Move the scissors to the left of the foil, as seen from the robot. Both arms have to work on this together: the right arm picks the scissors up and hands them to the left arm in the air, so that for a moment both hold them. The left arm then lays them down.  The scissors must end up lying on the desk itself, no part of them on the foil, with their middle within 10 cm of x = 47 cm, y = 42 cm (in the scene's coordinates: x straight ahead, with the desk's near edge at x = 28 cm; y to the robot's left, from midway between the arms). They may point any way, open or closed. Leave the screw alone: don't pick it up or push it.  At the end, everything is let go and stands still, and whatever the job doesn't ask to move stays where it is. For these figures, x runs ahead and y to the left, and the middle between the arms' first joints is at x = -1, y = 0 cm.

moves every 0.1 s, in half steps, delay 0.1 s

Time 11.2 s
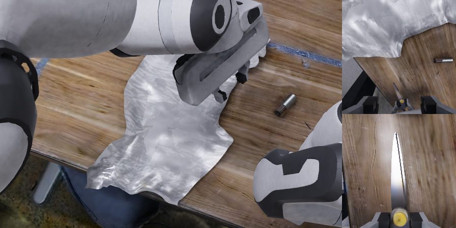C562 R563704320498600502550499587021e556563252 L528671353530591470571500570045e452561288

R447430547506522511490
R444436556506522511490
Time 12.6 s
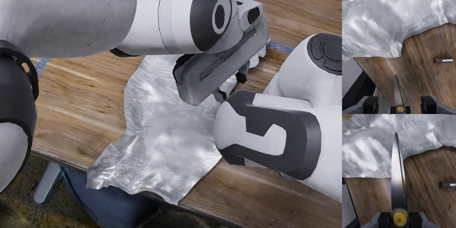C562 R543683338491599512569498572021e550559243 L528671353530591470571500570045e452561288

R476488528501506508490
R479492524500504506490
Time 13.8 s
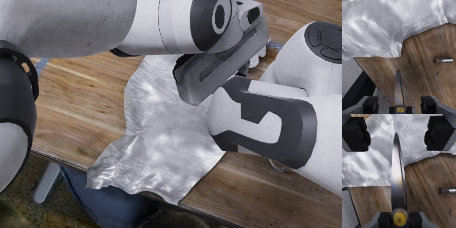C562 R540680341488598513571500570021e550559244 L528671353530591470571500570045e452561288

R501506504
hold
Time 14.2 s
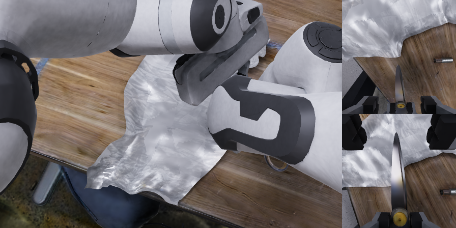C562 R539681342487598512571501571021e550559245 L528671353530591470571500570045e452561288

R504498499
R504498499
R504498499
R504498499
R504498499
R504498499
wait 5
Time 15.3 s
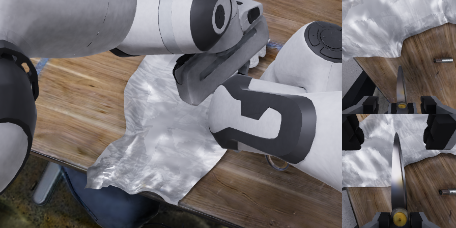C562 R540681342487598512571500571021e550559245 L528671353530591470571500570045e452561288

L505514496
L510526492
L514534491
L514536491
L516540490501498502500
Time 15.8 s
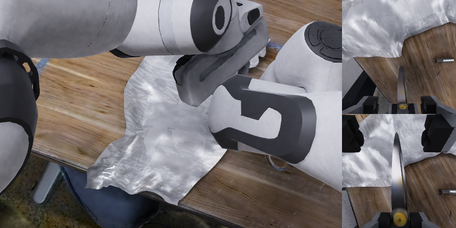C562 R540681342487598512571500571021e550559245 L528672352529590469572501570045e452561288

L518540491
L518538491
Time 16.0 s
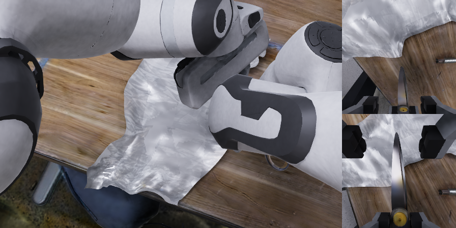C562 R540681342487598512571500571021e550559245 L529674352529590469572501570045e453562289

L518534491
L516534492
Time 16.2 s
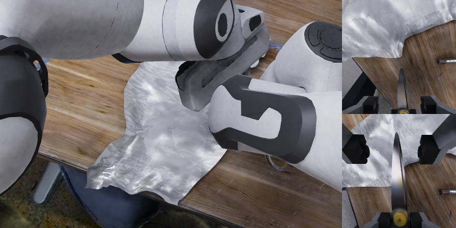C562 R540681342487598512571500571021e550559245 L529675351529591469572501570045e454562289

L516534492
L516532492
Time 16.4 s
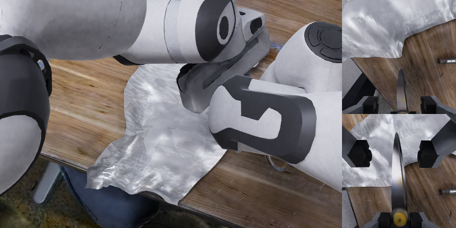C562 R540681342487598512571500571021e550559245 L530676351529591469572501570045e454563290

L516528492
L515524495
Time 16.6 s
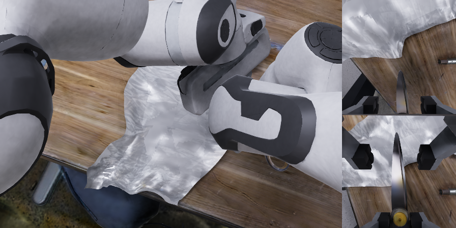C562 R540681342487598512571500571021e550559245 L530677351528591469572501570045e454563290

L513520495
L511518496
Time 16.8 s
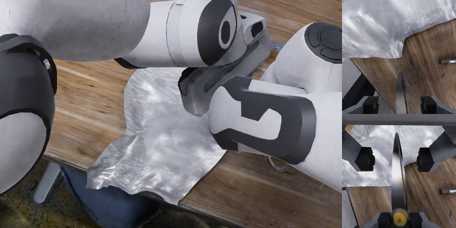C562 R540681342487598512571500571021e550559245 L530678351528591469572502569045e455563291

L511518496
L511518496
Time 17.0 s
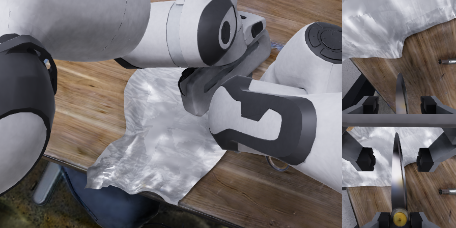C562 R540681342487598512571500571021e550559245 L530678351528591469572501569045e455563291

L511516496
L509512497500496500460
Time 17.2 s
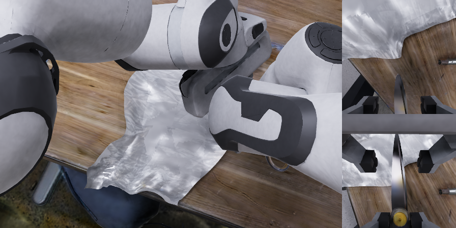C562 R540681342487598512571500571021e550559245 L531679351528591470572501570045e455563291

L506506498500498500460
L502500499500498500472
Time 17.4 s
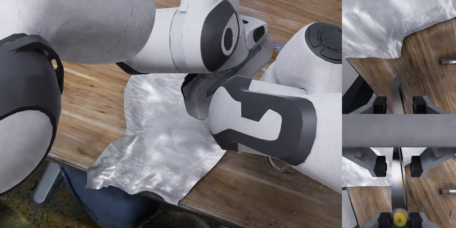C562 R540681342487598512571500571021e550559245 L532680350529591470571501570021e456564292

L500496500500498500486
L501496502500498500486
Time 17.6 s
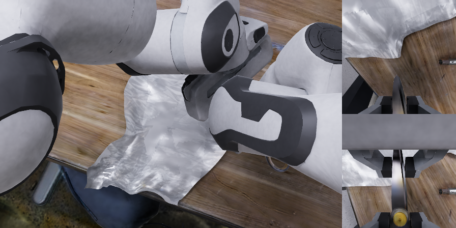C562 R540681342487598512571500571021e550559245 L532681350529591470571501570015e456564292

L501496502500498500486
hold
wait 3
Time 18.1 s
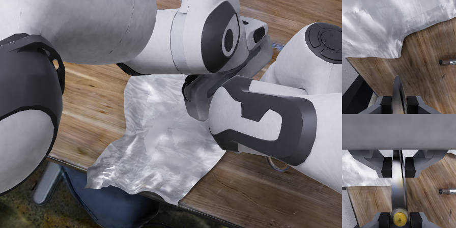C562 R540681342487598512571500571021e550559245 L532681350529591470571501570015e456564292

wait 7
R498500501500500500524
R498500501500500500524
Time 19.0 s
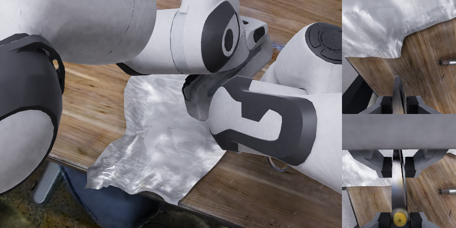C562 R540681342487598513571500571021e550559245 L532681350529591470571501571015e456564292

R498500501500500500523
hold
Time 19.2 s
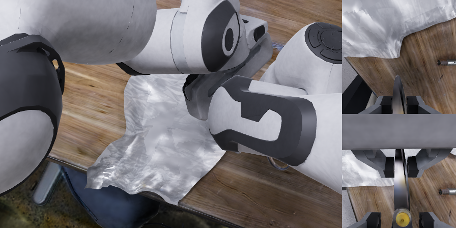C562 R540681342487598513571500571041e550559245 L532680351529591470570501571015e456564292

L496502495
L496502495
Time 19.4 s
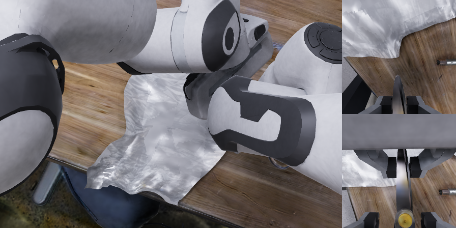C562 R540681342487598513571500571045e550559245 L532680351530591471570500571015e456564292

L496502495
L496502495
L496502495
R504486499 L496506495
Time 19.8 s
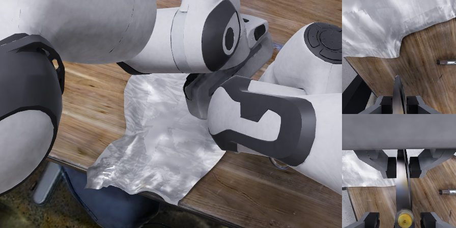C562 R540681342487598513571500571045e550559245 L532680351529591470570500571015e456564292

R507472495 L495510498
R516450486 L474504516
